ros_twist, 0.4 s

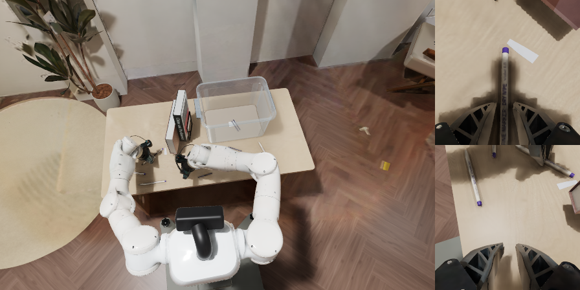R 441 123 70, 12 48 -87, 97 -23 0, 21. L 558 301 13, 25 -30 -92, -76 -65 0, 19. Camera -114 -45 1360, 47 -2 -88, -6 -100 0

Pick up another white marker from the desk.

right_twist: {linear: {x: 0.000, y: 0.000, z: 0.000}, angular: {x: 0.00, y: 0.00, z: 0.00}}
right_gripper: {position: 0.021}
left_twist: {linear: {x: -0.001, y: 0.004, z: 0.023}, angular: {x: 0.01, y: 0.00, z: -0.01}}
left_gripper: {position: 0.020}
